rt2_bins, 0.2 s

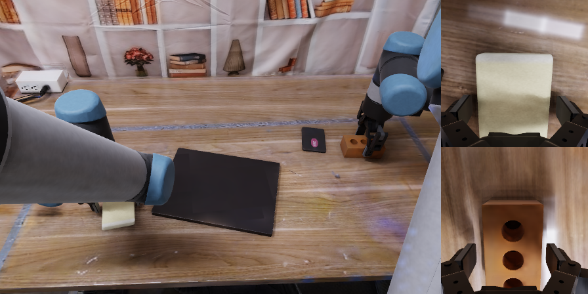R 642 -354 33, 0 -1 -100, -100 8 0, 68. L 477 282 21, 0 0 -100, -17 99 0, 85. Camera 28 64 646, 71 -3 -71, -5 -100 0

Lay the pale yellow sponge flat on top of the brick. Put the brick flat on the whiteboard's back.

0 128 128 128 128 128 128 50 128 128 128 128 128 128 0
